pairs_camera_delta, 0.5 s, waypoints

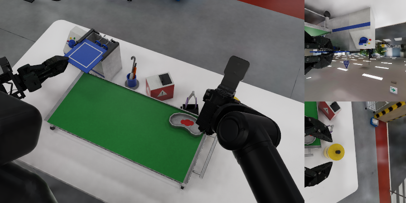R 222 -4 935, 34 -10 93, 86 42 -27, 59. L -305 -146 1132, 82 -48 31, 0 -55 -84, 4. Camera 1007, 0 -55 -83

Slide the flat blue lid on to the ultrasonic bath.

R: position x=+0 y=+0 z=+0 rotation rx=-0.2 ry=-0.1 rz=+0.5 grip=+1 | L: position x=+23 y=-27 z=+18 rotation rx=+0.0 ry=-0.6 rz=-0.3 grip=-4
